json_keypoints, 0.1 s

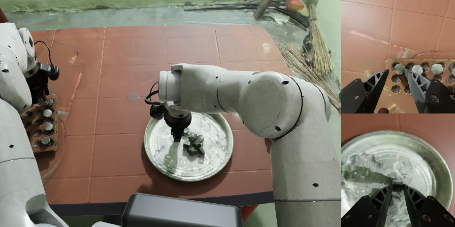R 435 34 28, -1 0 -100, 100 9 -1, 24. L 483 491 66, 1 0 -100, -95 -33 -1, 39. Camera 5 2 856, 51 7 -85, 14 -99 0
{"right": {"points": [436.2, 34.6, 148.1, 413.4, 32.1, 28.3, 457.5, 36.0, 28.0]}, "left": {"points": [481.9, 491.2, 186.1, 454.7, 481.5, 65.9, 510.4, 500.6, 66.2]}}

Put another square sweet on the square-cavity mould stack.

{"right": {"points": [440.0, 28.0, 190.1, 429.3, 26.8, 70.2, 449.2, 28.4, 70.0]}, "left": {"points": [479.3, 465.5, 213.7, 451.2, 455.7, 93.7, 507.8, 474.9, 93.7]}}
